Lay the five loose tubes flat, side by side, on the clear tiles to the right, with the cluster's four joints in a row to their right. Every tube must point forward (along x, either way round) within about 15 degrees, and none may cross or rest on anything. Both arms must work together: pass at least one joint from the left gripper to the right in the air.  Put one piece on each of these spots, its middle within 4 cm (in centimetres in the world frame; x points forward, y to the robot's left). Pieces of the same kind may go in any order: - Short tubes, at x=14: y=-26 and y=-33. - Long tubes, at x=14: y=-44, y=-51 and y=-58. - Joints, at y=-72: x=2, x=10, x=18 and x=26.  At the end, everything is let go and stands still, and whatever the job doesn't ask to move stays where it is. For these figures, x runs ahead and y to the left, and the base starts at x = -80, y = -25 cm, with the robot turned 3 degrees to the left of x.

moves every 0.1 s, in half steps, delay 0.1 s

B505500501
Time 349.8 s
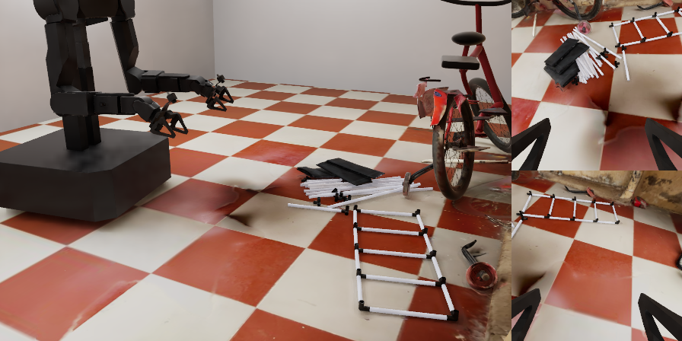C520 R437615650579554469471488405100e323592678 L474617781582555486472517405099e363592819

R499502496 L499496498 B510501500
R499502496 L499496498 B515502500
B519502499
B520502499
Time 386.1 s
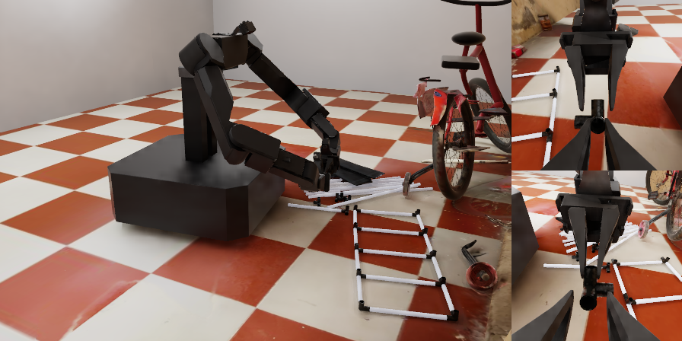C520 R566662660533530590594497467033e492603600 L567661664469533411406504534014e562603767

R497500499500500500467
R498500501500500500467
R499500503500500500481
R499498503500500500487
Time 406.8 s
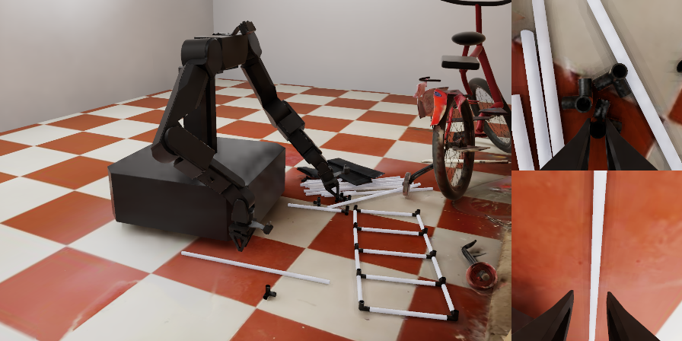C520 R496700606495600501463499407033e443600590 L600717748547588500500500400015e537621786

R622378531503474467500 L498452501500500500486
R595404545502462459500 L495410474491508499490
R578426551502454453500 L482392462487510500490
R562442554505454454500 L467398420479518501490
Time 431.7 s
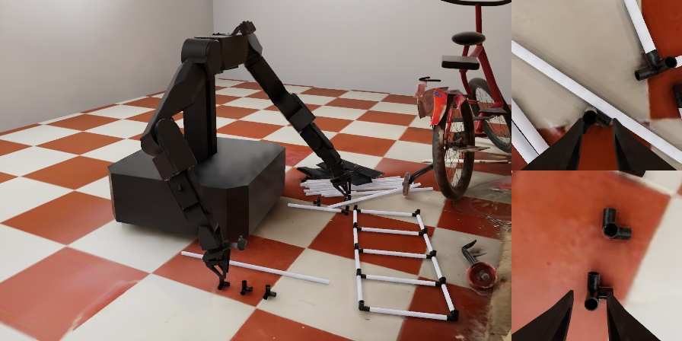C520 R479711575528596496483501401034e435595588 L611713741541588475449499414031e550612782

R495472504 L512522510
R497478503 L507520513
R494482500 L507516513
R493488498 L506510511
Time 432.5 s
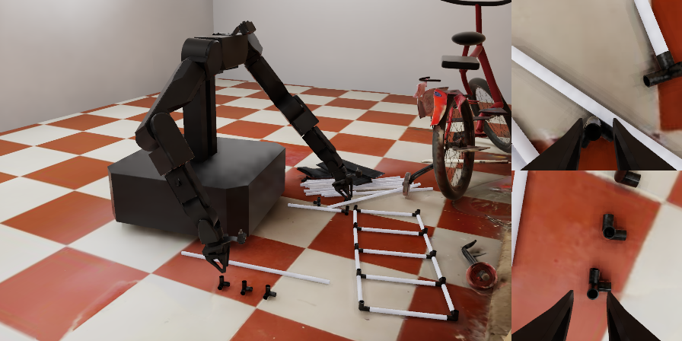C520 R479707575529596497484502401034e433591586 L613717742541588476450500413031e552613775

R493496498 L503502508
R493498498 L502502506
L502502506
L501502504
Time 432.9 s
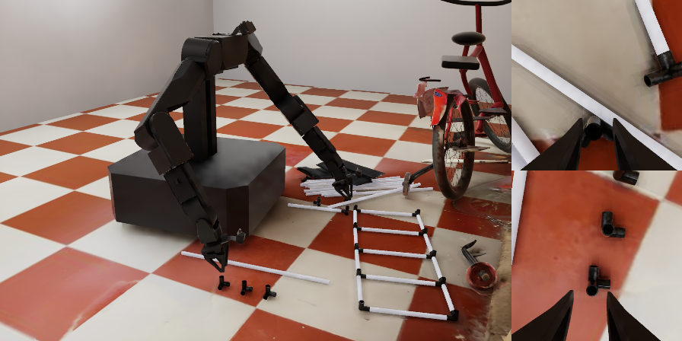C520 R478707575529596497483502401034e433590586 L613717742541588476450500413031e552613775

L501502504
hold
hold
R515482499 L501502502500500500469
R532464499 L501502502500500500469
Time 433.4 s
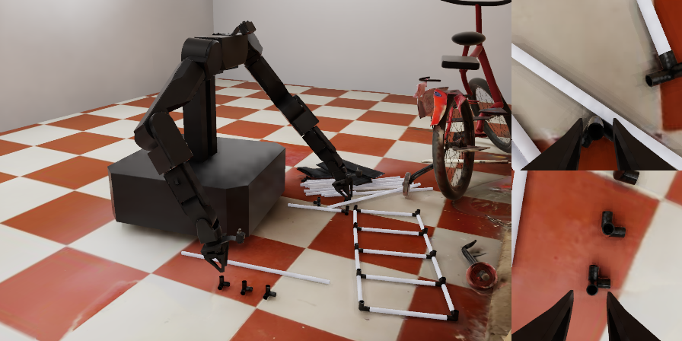C520 R478706575528596497482502402034e433588585 L613717742541588476450500413019e552613775

R566428500 L501502502500500500481
R588406503 L498502501500500500487
R609394520500492489500 L500476500500500500487
R625390534500486483500 L497452497498500501487
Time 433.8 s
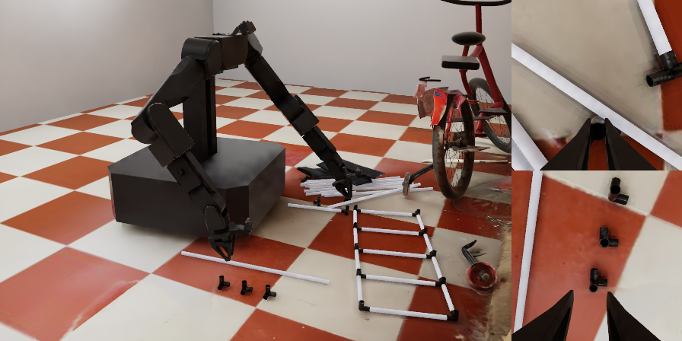C520 R488691575526597496483500402034e432581582 L613716743541589479451502413014e551612779

R617408573503472473500 L488410472488502502490
R606424596502462465500 L469394456486498507490
R592440614502456463500 L448396408474498511490
R589444619504454463500 L434406369465496515490
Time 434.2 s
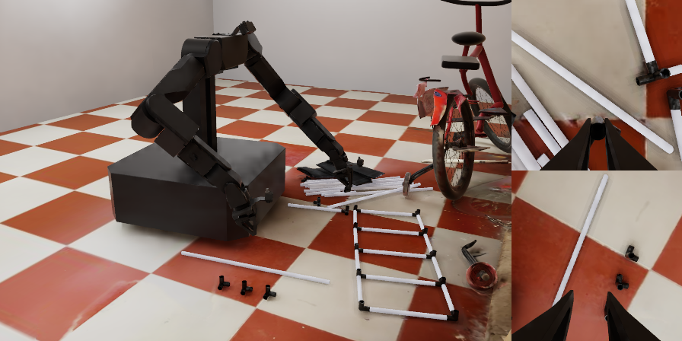C520 R508675590545589504504502400034e433576580 L611699740538590477455496411014e549609791

R585448620504452463500 L423426355464496517490
R583450621503454461500 L418438359466494518490
R583454627504454463500 L421442362467492520490
R582452630504454463500 L419438357464494519490
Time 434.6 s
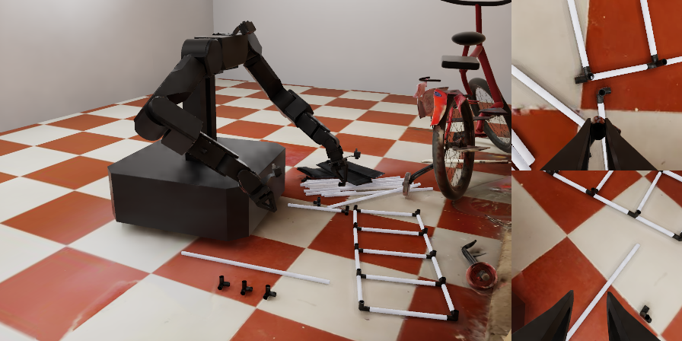C520 R522665611562576521537496407034e436579581 L598687717529588462464473411014e546612792

R586448622505456460500 L421438362466492518490
R583448621504454463500 L420438369467492520490
R583452621502456463500 L420438369465492521490
R587452620504458463500 L422436371465490521490
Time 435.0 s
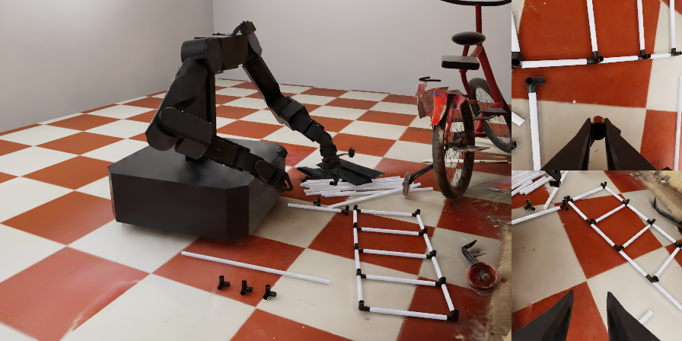C520 R537655633569558543561484423034e445589584 L585676693521582447475452416014e541618783

R591484612503468473500 L424438376468490522490
R598518597500482483500 L427440379469492520490
R582540570500492494500 L442450404474492516490
R562544548 L453462428479494514490
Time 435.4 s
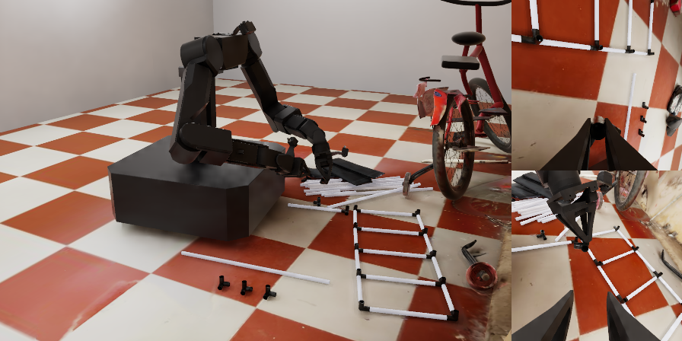C520 R554653655569546556570477433034e457600589 L572665670515573434487435425014e537625773

R535530515 L473482467488496508490
R518518498 L488492489493498505490
R509508497 L496498501
R508506497 L496500501
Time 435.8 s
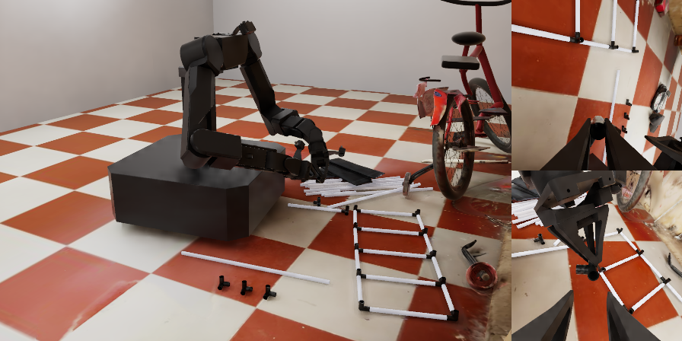C520 R557656657569547556570478432034e462605593 L570663666514571431489432428014e534627768

R508506497 L494500502
R508506499 L494500502
R506504498 L496500501
R503502501
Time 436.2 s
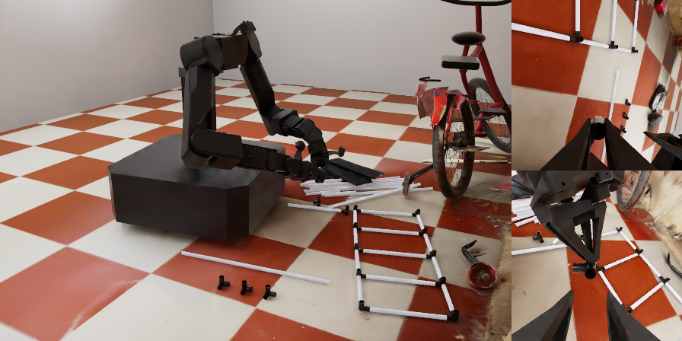C520 R558657656569548555570476433034e463605593 L569663666513571431491431428014e534627768

R501502504
R503502503
hold
hold
hold
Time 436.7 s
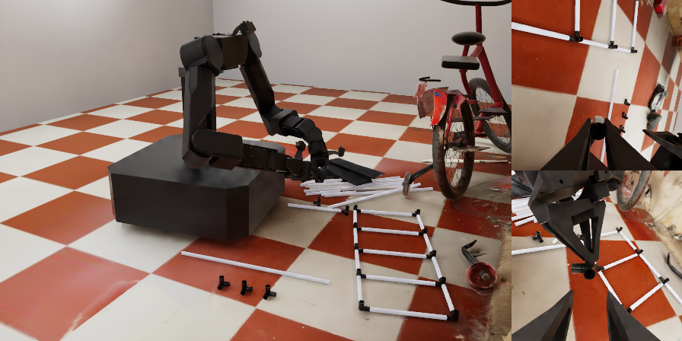C520 R558657656568547555571476433034e464606594 L569663666513571430491431428014e534627769

hold
R514512514
R528522530499498504500
R536528540
R537524533
R521520512
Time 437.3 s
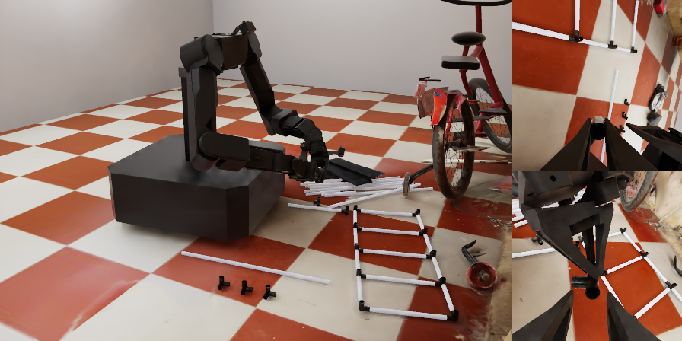C520 R564661663567549556572477434034e469609597 L569663666513571430491431428014e534627768

R506512498
R500504494
R500504494
R500504494
R499504492
R499502496
hold
R499502498501500502467
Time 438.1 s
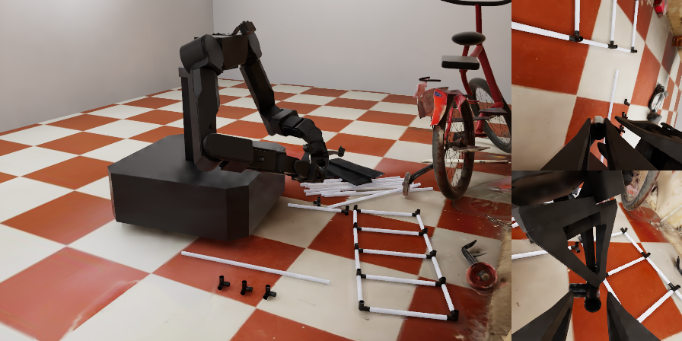C520 R565662664567549556572478434034e471610599 L569663666513571430491431428014e534627769

R499502498501500502467
R501500497500500500481
R498500501500500500487
R498500501501500502487
